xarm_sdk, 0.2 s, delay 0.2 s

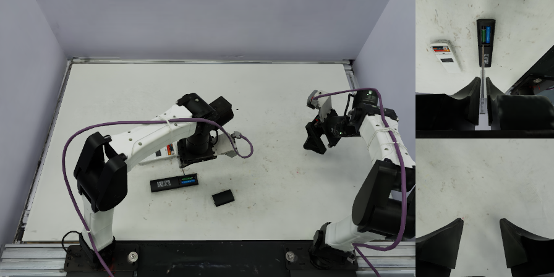R 326 -310 127, 43 53 -73, 77 -64 -2, 60. L 239 77 133, 1 6 -100, -98 -21 -3, 12. Camera -164 12 939, 51 0 -86, -1 -100 0
right.set_servo_cartesian([325.7, -310.2, 126.6, -178.3, -43.0, 48.8])
right.set_gripper_position(565)
left.set_servo_cartesian([238.6, 77.4, 132.8, -178.5, 3.1, -78.1])
left.set_gripper_position(111)

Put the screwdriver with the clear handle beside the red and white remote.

right.set_servo_cartesian([325.7, -310.2, 126.5, -178.4, -43.0, 48.9])
right.set_gripper_position(566)
left.set_servo_cartesian([236.1, 72.8, 119.3, -180.6, 4.4, -78.8])
left.set_gripper_position(0)
